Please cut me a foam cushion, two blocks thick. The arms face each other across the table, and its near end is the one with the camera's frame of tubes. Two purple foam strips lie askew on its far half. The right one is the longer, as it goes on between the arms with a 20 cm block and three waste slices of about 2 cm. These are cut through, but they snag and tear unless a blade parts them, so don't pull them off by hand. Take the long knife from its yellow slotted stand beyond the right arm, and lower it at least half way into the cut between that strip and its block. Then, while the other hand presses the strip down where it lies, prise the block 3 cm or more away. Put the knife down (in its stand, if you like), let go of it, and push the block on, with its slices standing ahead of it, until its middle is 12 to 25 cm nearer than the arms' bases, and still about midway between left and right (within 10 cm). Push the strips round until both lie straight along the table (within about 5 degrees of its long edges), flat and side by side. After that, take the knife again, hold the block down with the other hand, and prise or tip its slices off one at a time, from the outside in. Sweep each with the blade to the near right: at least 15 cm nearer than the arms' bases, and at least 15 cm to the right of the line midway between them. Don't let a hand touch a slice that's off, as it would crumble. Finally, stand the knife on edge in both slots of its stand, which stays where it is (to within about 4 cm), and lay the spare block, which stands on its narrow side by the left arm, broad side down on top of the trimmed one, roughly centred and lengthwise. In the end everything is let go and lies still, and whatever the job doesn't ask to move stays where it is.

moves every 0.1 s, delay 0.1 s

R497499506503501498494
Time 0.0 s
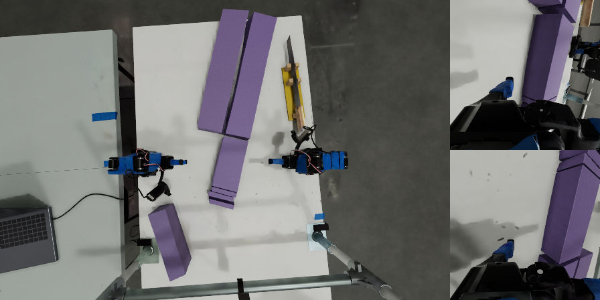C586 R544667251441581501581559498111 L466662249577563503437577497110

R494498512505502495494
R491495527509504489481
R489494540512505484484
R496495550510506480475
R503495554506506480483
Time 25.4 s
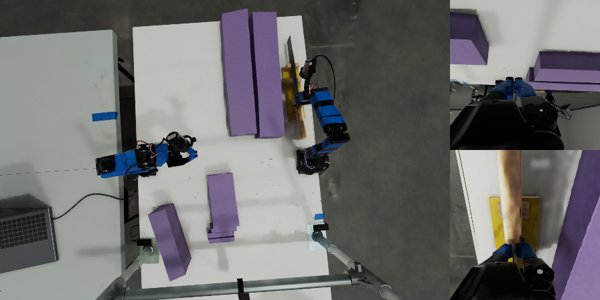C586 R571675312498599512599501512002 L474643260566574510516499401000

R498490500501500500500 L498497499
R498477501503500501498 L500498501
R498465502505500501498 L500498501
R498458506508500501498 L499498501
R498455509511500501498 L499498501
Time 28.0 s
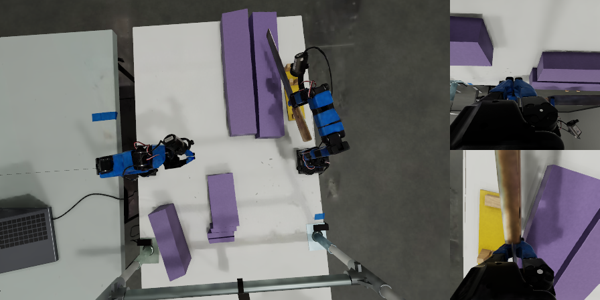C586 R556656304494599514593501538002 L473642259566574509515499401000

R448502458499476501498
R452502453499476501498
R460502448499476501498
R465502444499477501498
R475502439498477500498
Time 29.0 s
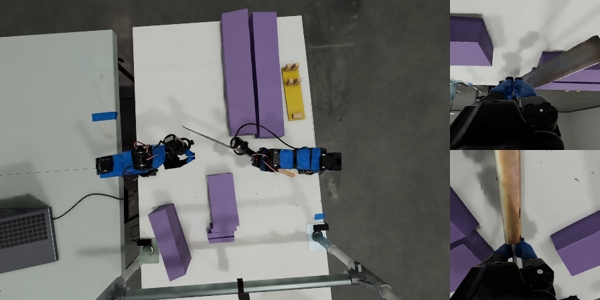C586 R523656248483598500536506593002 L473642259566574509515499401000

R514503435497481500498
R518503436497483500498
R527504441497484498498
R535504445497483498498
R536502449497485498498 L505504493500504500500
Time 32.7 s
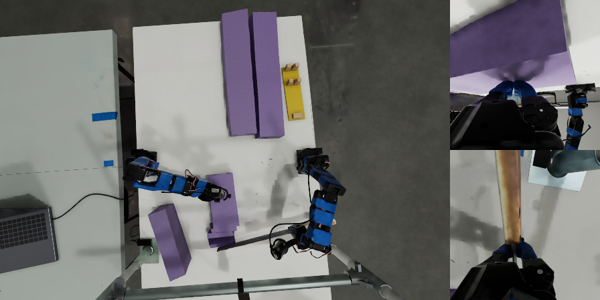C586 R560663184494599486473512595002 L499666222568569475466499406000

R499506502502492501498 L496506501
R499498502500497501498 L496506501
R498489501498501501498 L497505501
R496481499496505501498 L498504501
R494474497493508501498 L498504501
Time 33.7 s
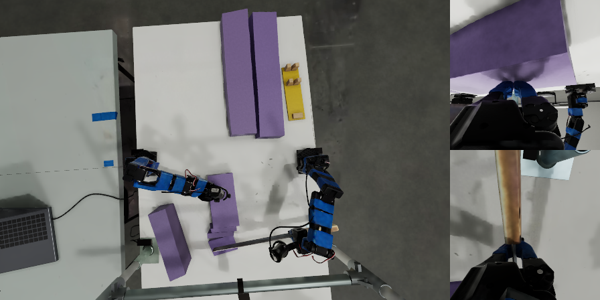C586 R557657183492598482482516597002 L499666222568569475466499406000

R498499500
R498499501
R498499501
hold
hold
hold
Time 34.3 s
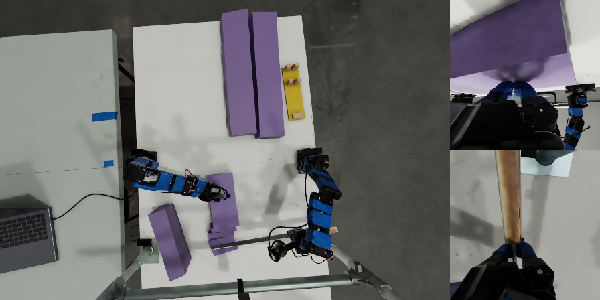C586 R556657182492598482484516597002 L499666222568569475466499406000

hold
hold
hold
hold
hold
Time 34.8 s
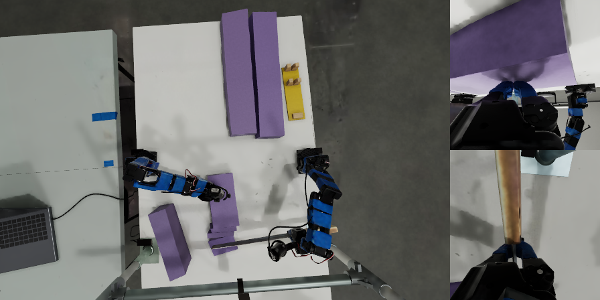C586 R556657183492598482484516597002 L499666222568569475466499406000

R498505498500501500498
R495510497
R493519495502502499498
R494529496505502498498
R496531498506500498498
R498528501507500497498
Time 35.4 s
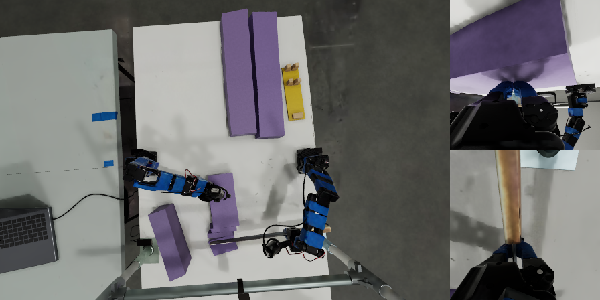C586 R554664181493599485486514598002 L499666222568569475466499406000

R499525502507500497498
R499520500504500498498
R496510499500495501498
R493506502500490501498
R488505512503482502498
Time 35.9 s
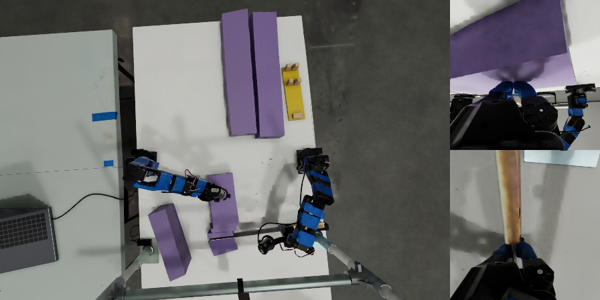C586 R553673182495600492482507598002 L499666222568569475466499406000

R484503519503476502498
R481500524502475503498
R480500526502474503498
R477501525502474503498
R474502523501475504498
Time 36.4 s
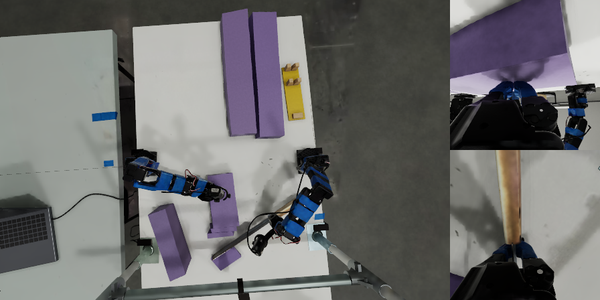C586 R544674193496600495439501579002 L499666222568569475466499406000

R472503520500475504498
R470503518501475504498
R482502508501474504498
R497502499502474502498
R510502493502473502498
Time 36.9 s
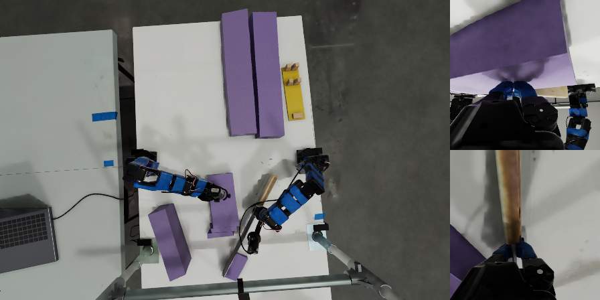C586 R532675201492599493409496542002 L499666222568569475466499406000

R518502490501472502498
R522501491501471502498
R520499492500473503498
R515500494499481503498
R510499495499488502498
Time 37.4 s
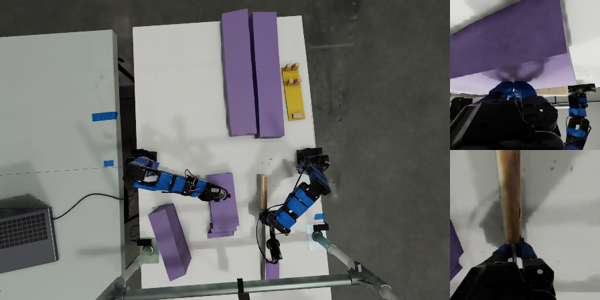C586 R540676198494600492400493497002 L499666222568569475466499406000

R506498497499498501498
R506499498498506500498
R508498498497517499498
R511496498496525498498
R512495498495527498498
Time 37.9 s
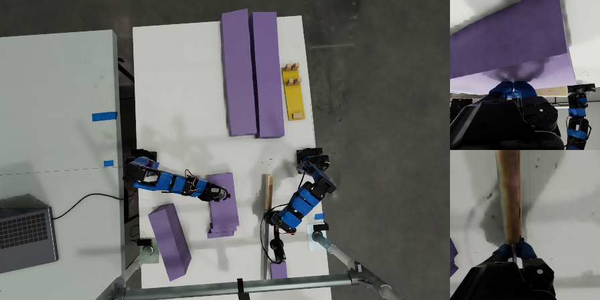C586 R544675198493599491401494510002 L499666222568569475466499406000

R513495498495528498498
R513492498495529497498
R512490497495529497498
R511486495495528497498
R511484495496528496498
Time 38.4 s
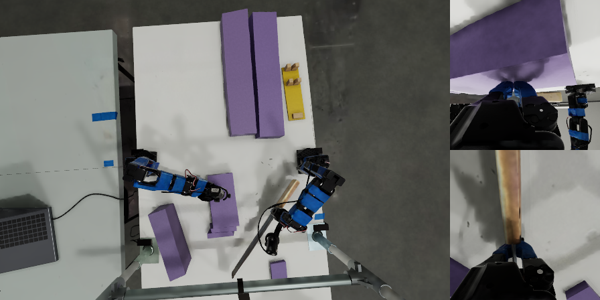C586 R548671198491599488422501563002 L499666222568569475466499406000

R513480491496529495498
R514476486495529495498
R517472477494526496498
R520472472495524495498
R517482477498516496498
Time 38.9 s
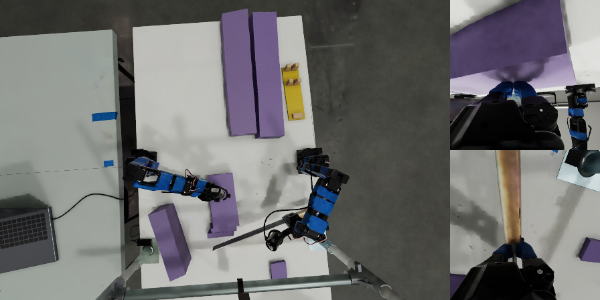C586 R555659192492599485469512594002 L499666222568569475466499406000

R512491484500509497498
R506498492501504498498
R503501496
R503502499
R502502499
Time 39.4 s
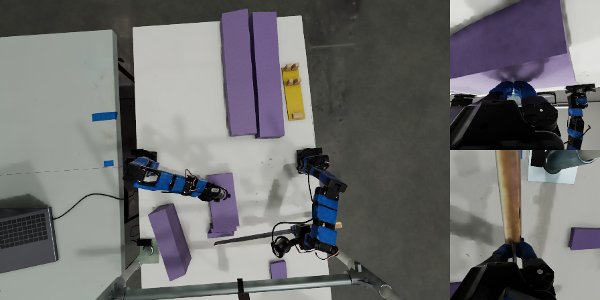C586 R558655187493599485483514598002 L499666222568569475466499406000

R502501498
R502502499
R502501499
hold
hold
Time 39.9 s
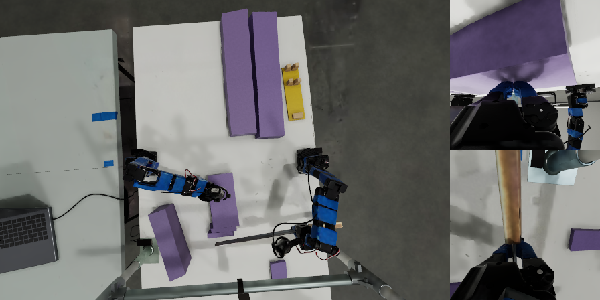C586 R559655187493599485482514597002 L499666222568569475466499406000

hold
hold
R499502503
R499504505501500500498
R498507508502500500498
R496508508501500500498
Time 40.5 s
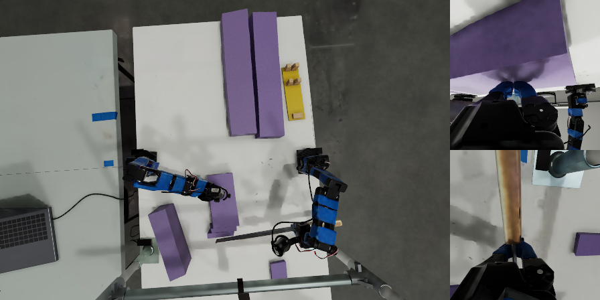C586 R560657189495599489482510598002 L499666222568569475466499406000

R497511505
R498512501501500500498
R498512501
R498512501502500500498
R499510503503497500498
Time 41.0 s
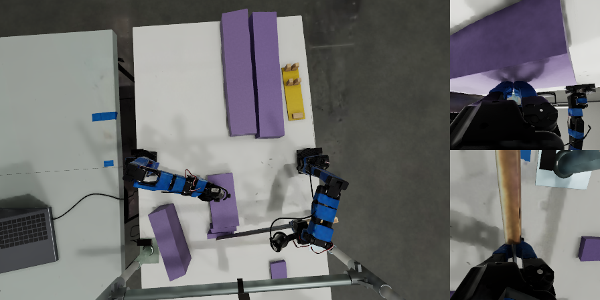C586 R560662189495599488482510598002 L499666222568569475466499406000

R499508503503494500498
R499507503503492500498
R498507503502492500498
R498508503502493500498
R498508504503493500498
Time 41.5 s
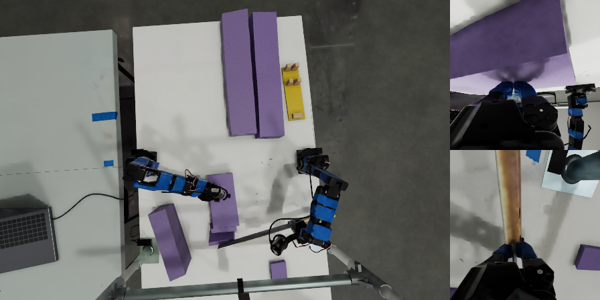C586 R560664189495599489469509595002 L499666222568569475466499406000

R498498503500497501498
R498489502498501501498
R496481500496505501498
R494475498494508501498
R491480495495512501498
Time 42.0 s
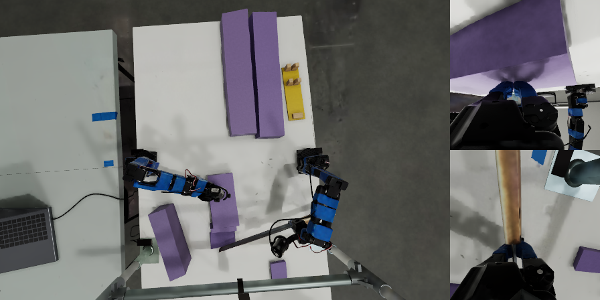C586 R560662189495599490466508594002 L499666222568569475466499406000

R489488494497513499498
R490496496500510499498
R493499499500507499498
R496499500500504500498
R497499501
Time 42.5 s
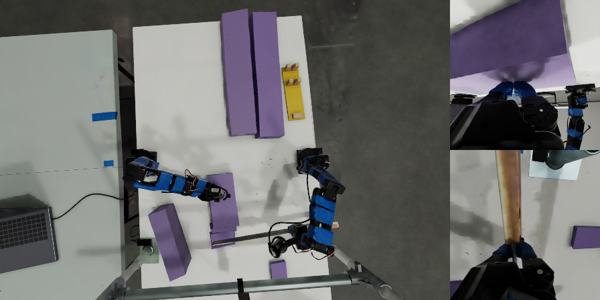C586 R556656187493599486483513598002 L499666222568569475466499406000

R497500501
R497500501
R498500501
R498500501
hold
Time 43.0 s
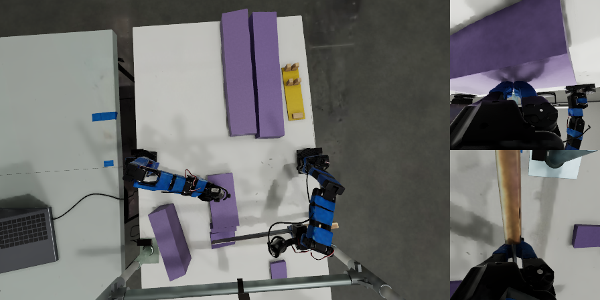C586 R556656187493599486484513598002 L499666222568569475466499406000

hold
hold
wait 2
R497505498
R494511496502501499498
R493521495505501498498
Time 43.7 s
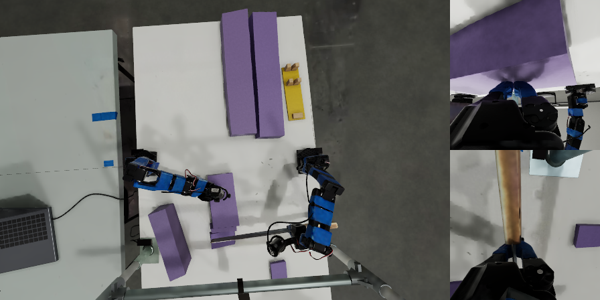C586 R555657187494599488485511598002 L499666222568569475466499406000

R494526495506500498498
R496528498505499498498
R497526501503499499498
R500522503503499499498
R501519502503499499498
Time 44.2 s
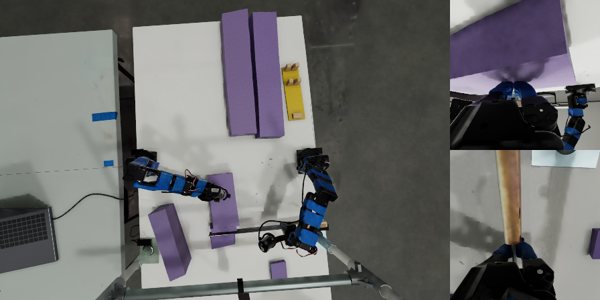C586 R553669186496600495487505599002 L499666222568569475466499406000

R497511503501494500498
R495508506501490501498
R489505513500483502498
R484502520500475503498
R481500525501474503498
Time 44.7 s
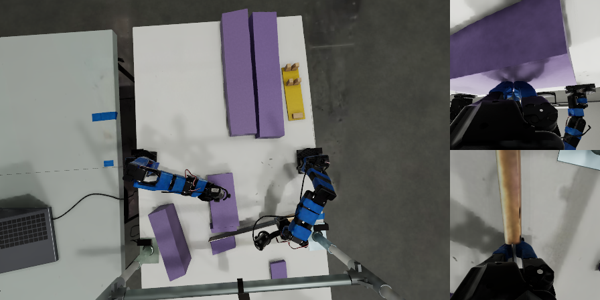C586 R549674190497600496467503594002 L499666222568569475466499406000

R480499528501474502498
R477500526501474503498
R474501524500474504498
R472502521500474504498
R471502519501474504498
